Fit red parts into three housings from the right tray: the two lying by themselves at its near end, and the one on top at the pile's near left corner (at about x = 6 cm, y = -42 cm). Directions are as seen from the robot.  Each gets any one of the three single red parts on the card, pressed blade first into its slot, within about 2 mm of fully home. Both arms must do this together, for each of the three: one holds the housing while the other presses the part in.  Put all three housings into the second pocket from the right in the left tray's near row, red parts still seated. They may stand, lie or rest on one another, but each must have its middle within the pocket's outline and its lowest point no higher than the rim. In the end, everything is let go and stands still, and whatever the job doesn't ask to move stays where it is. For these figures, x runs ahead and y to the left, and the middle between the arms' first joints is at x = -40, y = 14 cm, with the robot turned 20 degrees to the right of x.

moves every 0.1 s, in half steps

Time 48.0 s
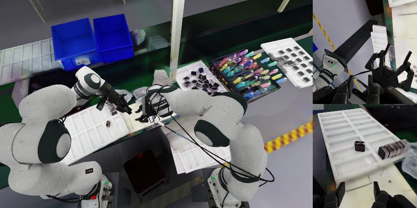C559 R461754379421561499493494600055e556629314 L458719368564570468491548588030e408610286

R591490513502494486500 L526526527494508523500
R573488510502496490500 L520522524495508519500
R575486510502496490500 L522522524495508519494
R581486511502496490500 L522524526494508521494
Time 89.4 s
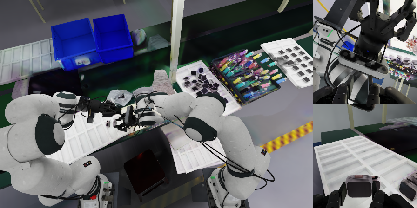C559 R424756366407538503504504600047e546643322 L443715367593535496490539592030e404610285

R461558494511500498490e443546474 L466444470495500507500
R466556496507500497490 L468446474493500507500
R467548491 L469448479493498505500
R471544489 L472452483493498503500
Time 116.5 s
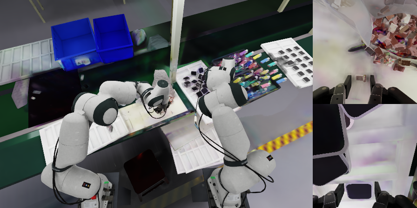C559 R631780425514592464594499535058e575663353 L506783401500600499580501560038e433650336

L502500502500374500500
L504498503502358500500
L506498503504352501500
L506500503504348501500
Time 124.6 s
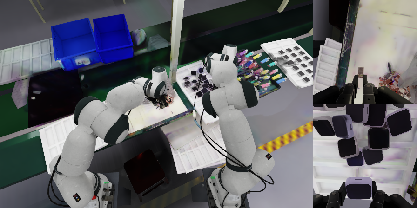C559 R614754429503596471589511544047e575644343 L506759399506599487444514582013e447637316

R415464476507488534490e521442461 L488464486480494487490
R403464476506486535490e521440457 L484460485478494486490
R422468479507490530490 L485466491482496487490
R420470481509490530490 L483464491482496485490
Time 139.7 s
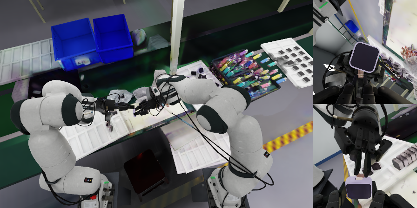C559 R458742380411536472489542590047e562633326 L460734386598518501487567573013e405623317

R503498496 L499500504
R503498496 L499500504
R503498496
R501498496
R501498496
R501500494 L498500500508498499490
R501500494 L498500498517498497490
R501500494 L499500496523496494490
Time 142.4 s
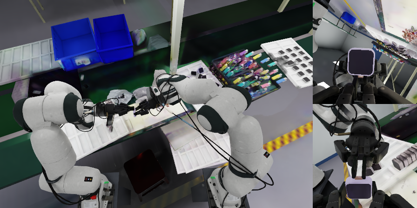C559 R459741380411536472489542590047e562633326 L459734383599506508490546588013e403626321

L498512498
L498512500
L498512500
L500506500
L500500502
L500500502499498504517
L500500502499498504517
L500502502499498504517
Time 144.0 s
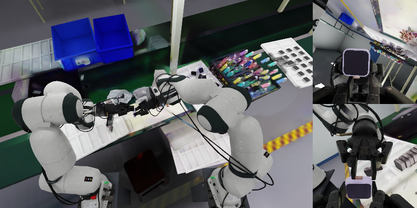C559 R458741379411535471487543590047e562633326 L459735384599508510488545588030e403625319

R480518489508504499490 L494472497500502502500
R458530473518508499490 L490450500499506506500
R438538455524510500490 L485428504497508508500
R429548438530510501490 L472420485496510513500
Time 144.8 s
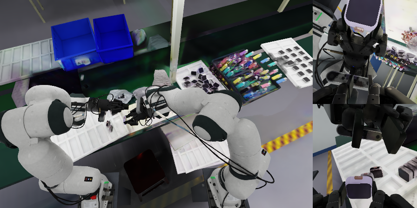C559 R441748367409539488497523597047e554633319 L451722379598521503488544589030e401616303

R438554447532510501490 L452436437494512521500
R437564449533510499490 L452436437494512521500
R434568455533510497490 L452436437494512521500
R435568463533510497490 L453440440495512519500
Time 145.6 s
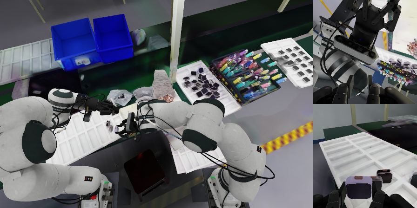C559 R427759356408539504505502600047e542640312 L441710366592539493488544589030e399610279

R465550500506500499490 L470472471494506509500
R468546499 L474474473495504507500
R473542504e457540477 L478476476495504505500
R477540504e458538473 L480478476495504505500
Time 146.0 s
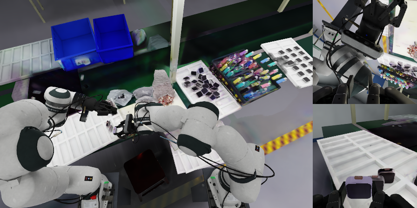C559 R424763356408540505506501600047e538643310 L439708363590542492488543589030e399609274

R478536500 L479480478493504505500
R477536494 L479478478493504505500
R478534496 L479480480493504503500
R484530501e471530481 L483482483494504501500
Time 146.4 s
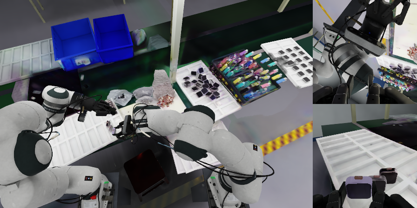C559 R422765356408540505505501600047e535646307 L437707362589545491487543589030e399609271

R489526502e475526482 L485484483494504501500
R492524501 L488486486494504499500
R492522497 L488486486494504499500
R492520499 L490486486494504499500
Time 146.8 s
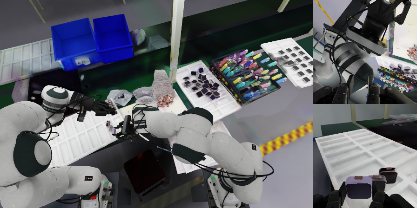C559 R421766356408540505505501600047e533647305 L437706362589545491487543589030e399609271

R494520501 L490486486494504499500
R496518501 L492484489494502497500
R496514499 L493486493
R496508499 L494490497
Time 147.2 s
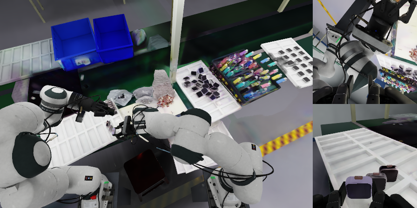C559 R421768356408540505505501600047e532649305 L436705360589545490488545588030e399609270

L498494502
hold
R502496500
R504496501 L502504502
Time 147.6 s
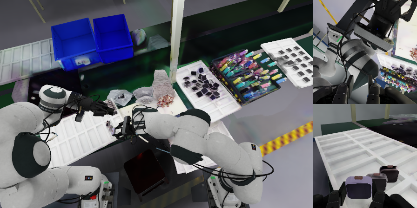C559 R420768356408539505505500600047e532649305 L436704360589544489488546588030e399609270

R504498499 L502504502
R504498499 L502504502
R502498498 L502504502
R502498498 L502504502
R503498496 L502504502
R502498498 L502504502
R502498498
R504498499
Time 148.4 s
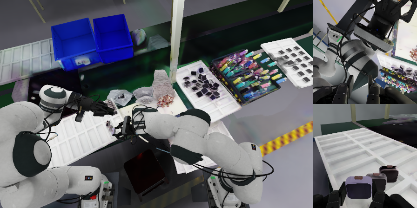C559 R420768356408539505505500600047e532649305 L435705360589544489488546588030e399609270

R504498499
R504498499
R504498499
R498508498
R492514499
R488520498
R488520498e479524482
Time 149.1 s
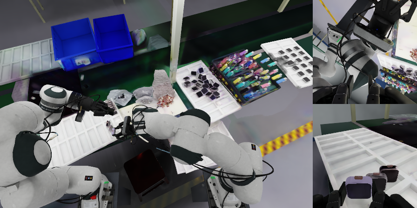C559 R420769356408539505505500600047e531649305 L436705360589544489488546588030e399609271

R488526500e475528478
R488530500
R486532500
R486532502
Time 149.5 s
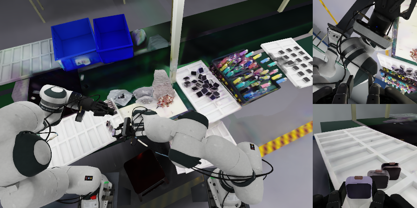C559 R420771355409540505505498600047e530651302 L436705360589544489488546588030e399609271

R487530506
R484524510e476534486
R484520510e478532484
R485516508
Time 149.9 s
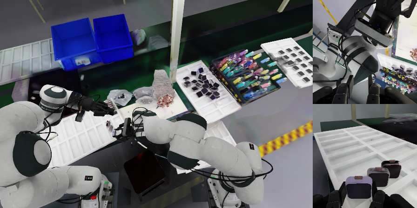C559 R420773355408540505505499600047e528652301 L436705360589544489488546588030e399609271

R487516506
R487514506
R487514506
R487512504
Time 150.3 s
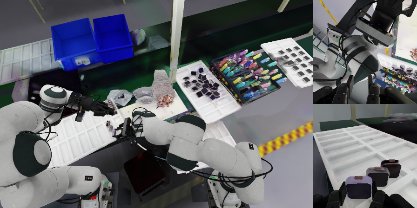C559 R420773356408540505505499600047e528653300 L436705360589544489488546588030e399609271

R489510502
R494506499
hold
hold
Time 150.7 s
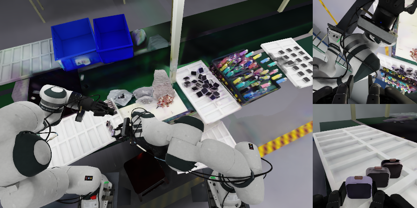C559 R418774356408539505505500600047e526656300 L436705360589544489488546588030e399609271

hold
hold
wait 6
R504500499500500500514
R504500499500500500511
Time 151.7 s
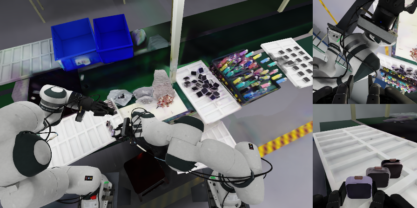C559 R418775356408539505505500600050e526656300 L436705360589544489488546588030e399609271

R504500499500500500511
R502500498500500500505
hold
hold
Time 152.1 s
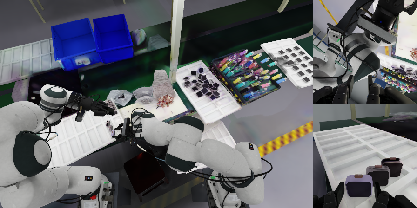C559 R418775356408540505505500600057e527655300 L436705360589544489488546588030e399609271

hold
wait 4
R539470496
R579444491
R598404484
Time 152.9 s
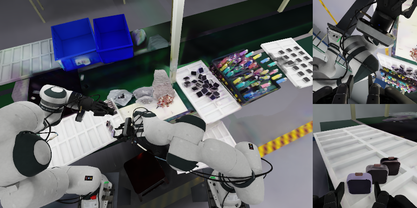C559 R423772356408540505506501600057e529651300 L436705360589544489488546588030e399609271

R604372474
R597348465e602358458
R571380465e580394458
R567382460
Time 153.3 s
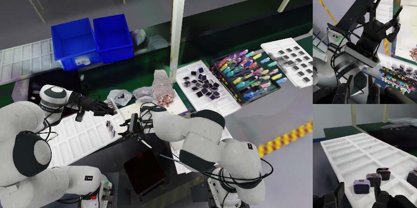C559 R433756355408539506506500600057e539636297 L436705360589544489488546588030e399609271

R548426465
R534458479
R522482491
R511496498
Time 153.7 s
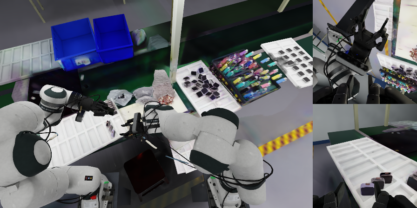C559 R438747350407538504505501600057e546628294 L436705360589544489488546588030e399609271

R506502501
hold
R499500504
R499498504
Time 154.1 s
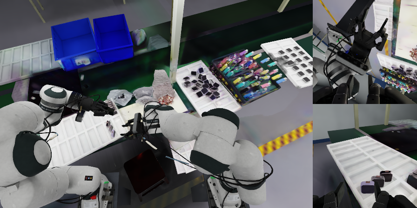C559 R439747350408539505505500600057e547628293 L436705360589544489488546588030e399609271

R497498504
R497496504
R495498503
R495498503
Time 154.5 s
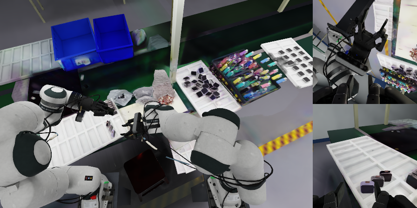C559 R439747350408539505505500600057e547628293 L436705360589544489488546588030e399609271

R496500501
hold
hold
hold
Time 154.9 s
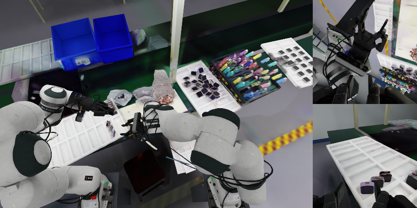C559 R439746350408539505505500600057e547628293 L436705360589544489488546588030e399609271

hold
hold
hold
hold
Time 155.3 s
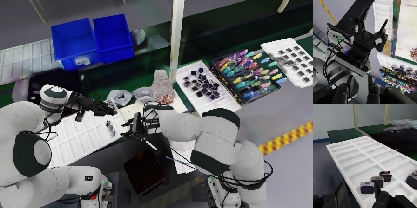C559 R439746350408539505505500600057e547628293 L436705360589544489488546588030e399609271

hold
hold
hold
hold
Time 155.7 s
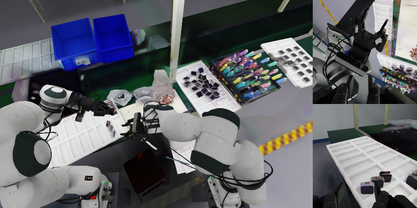C559 R439746350408539505505500600057e547628293 L436705360589544489488546588030e399609271

done
